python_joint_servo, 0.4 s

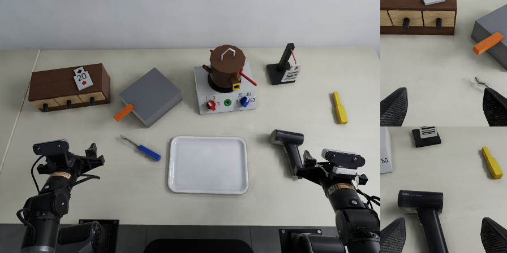R joints 6 38 -18 -9 22 11, 224 -324 181, 80 -8 -60, -11 -99 0, 74. L joints 9 40 -18 -6 22 7, 222 341 179, 78 14 -61, 18 -98 0, 75. Camera 0 -1 855, 41 5 -91, 5 -100 -3
right.servo_j([0.113, 0.659, -0.310, -0.161, 0.392, 0.198])
right.gripper.move(0.074)
left.servo_j([0.162, 0.699, -0.319, -0.108, 0.388, 0.114])
left.gripper.move(0.075)

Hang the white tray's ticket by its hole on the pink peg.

right.servo_j([0.107, 0.667, -0.318, -0.148, 0.414, 0.182])
right.gripper.move(0.075)
left.gripper.move(0.076)
